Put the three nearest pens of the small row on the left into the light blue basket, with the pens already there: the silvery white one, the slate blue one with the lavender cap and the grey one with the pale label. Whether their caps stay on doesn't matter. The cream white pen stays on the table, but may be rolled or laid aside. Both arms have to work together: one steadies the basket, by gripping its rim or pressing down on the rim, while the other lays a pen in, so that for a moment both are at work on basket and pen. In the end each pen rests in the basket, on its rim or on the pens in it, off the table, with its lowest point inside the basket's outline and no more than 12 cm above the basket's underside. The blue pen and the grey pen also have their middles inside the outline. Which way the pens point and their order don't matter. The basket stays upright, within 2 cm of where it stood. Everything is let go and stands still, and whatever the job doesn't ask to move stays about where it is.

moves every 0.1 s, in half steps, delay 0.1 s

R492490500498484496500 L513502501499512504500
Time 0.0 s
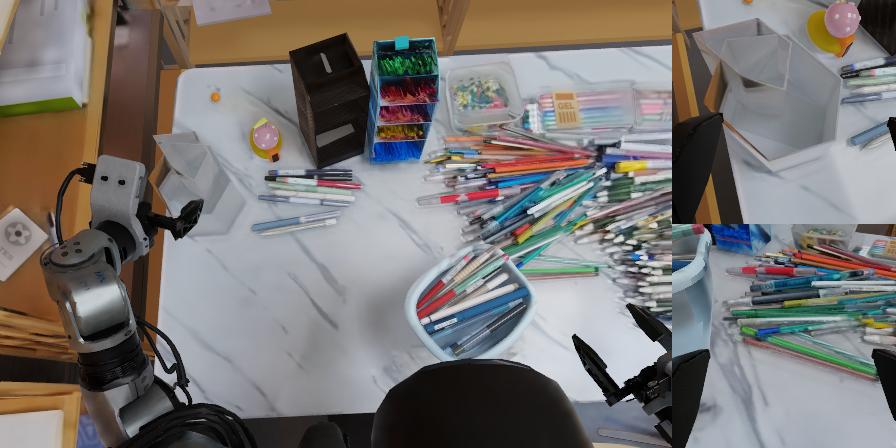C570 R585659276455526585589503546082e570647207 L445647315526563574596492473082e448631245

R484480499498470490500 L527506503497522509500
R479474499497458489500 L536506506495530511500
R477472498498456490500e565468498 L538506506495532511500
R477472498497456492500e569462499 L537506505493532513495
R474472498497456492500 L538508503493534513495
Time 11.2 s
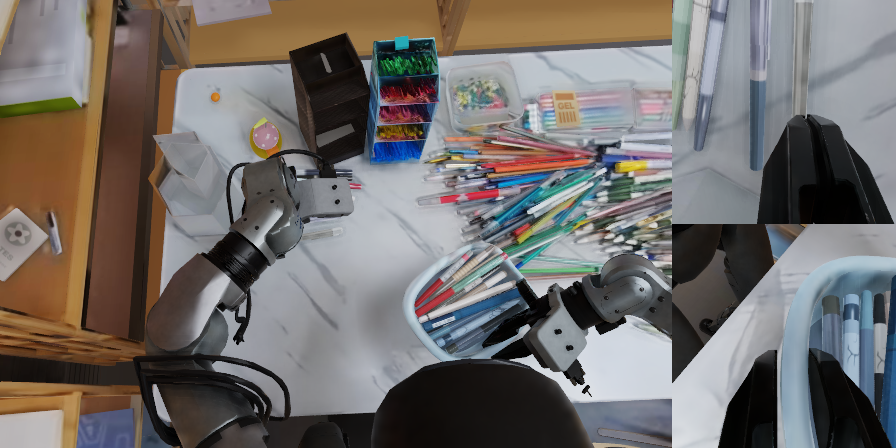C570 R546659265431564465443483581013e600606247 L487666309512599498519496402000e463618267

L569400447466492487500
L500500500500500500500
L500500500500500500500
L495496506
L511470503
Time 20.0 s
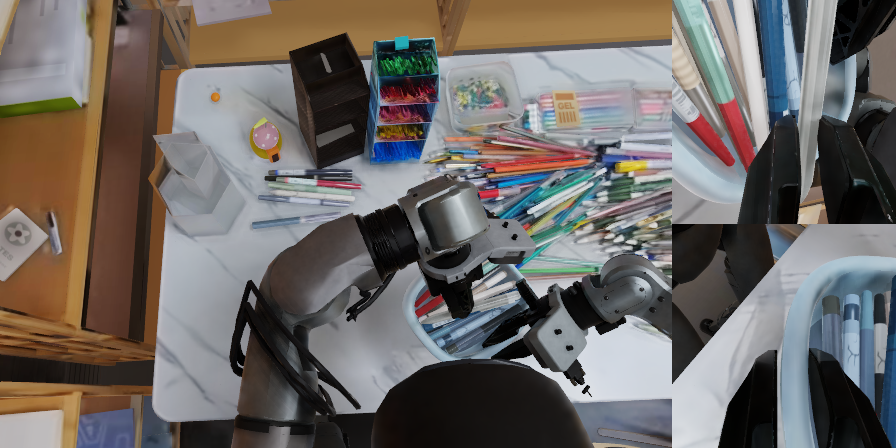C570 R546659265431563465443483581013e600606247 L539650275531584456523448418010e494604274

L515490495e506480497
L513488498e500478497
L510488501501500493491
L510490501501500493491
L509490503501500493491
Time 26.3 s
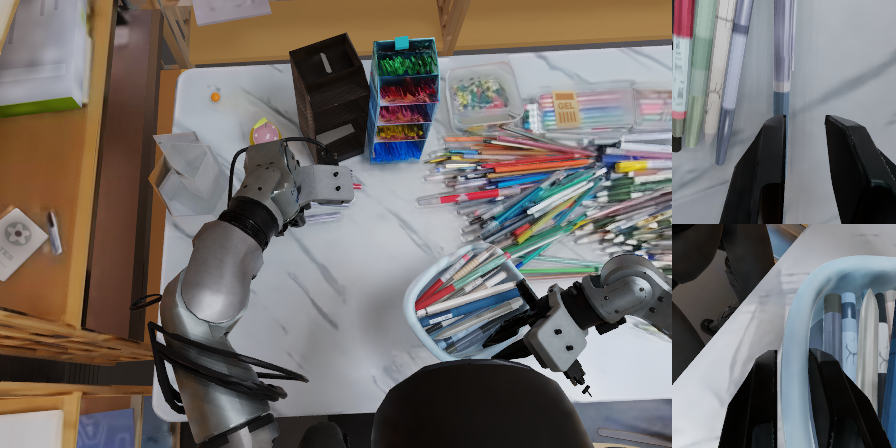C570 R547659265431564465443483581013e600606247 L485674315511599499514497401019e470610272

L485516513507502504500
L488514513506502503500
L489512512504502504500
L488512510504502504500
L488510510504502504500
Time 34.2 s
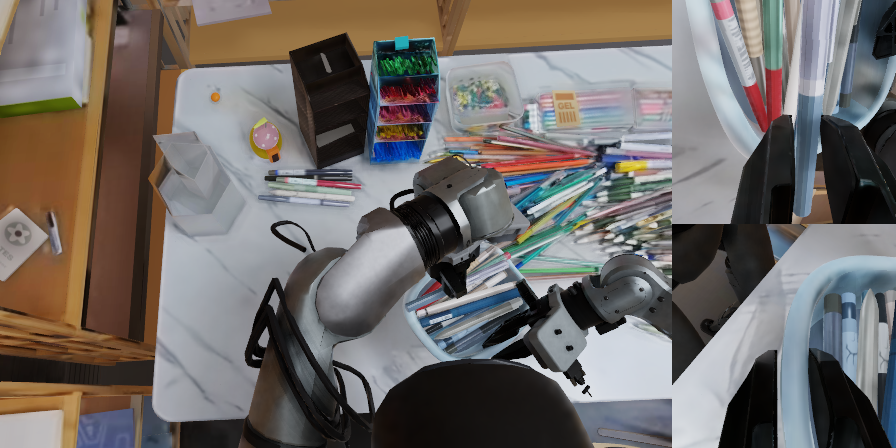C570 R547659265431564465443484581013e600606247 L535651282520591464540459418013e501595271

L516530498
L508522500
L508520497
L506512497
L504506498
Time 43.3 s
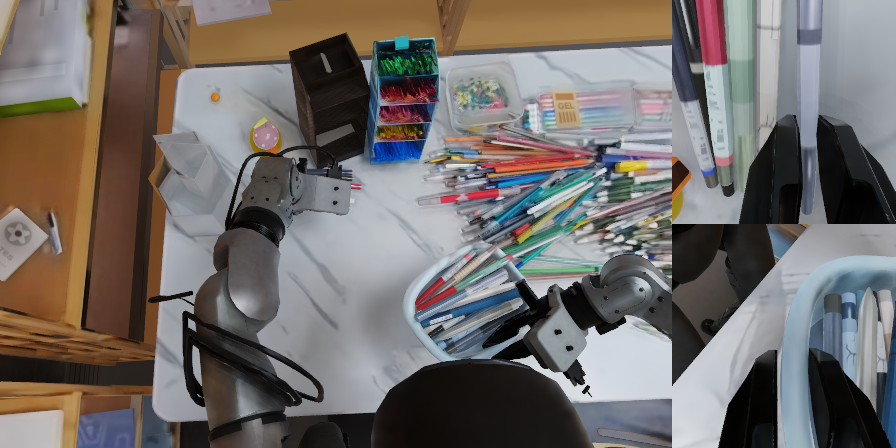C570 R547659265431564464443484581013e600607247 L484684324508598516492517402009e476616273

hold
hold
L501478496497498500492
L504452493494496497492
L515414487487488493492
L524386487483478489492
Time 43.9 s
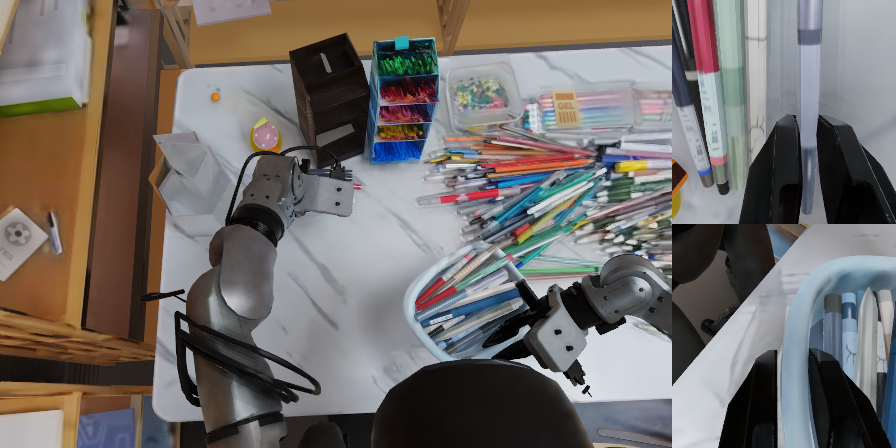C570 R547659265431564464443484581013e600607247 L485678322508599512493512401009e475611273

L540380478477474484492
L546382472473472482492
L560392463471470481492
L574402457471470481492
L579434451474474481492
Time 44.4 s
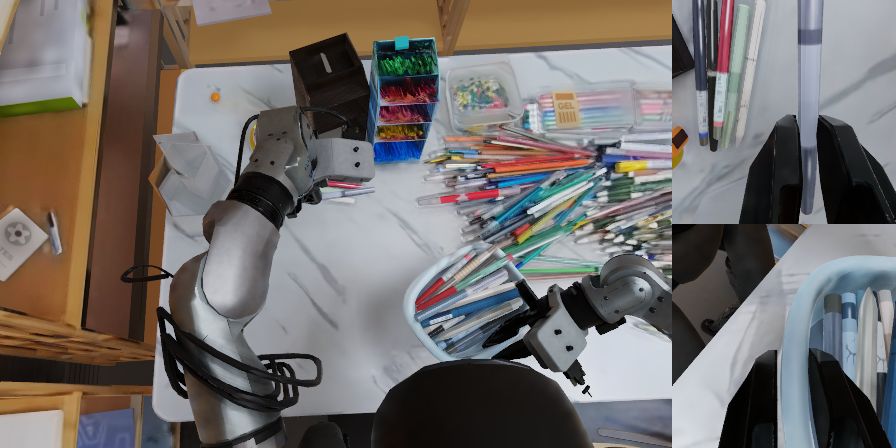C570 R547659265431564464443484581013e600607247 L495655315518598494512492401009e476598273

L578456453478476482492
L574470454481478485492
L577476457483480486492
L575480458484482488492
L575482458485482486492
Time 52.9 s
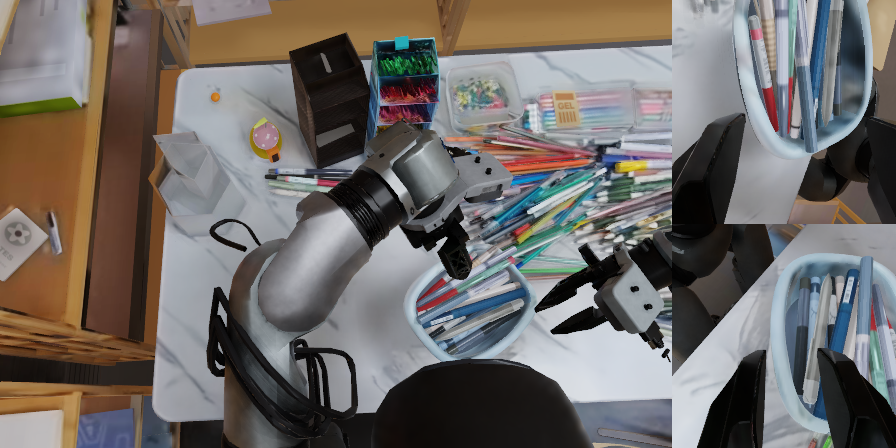C570 R559643273432563463442484580025e600602247 L533638290543585470535453419059e491589271

done
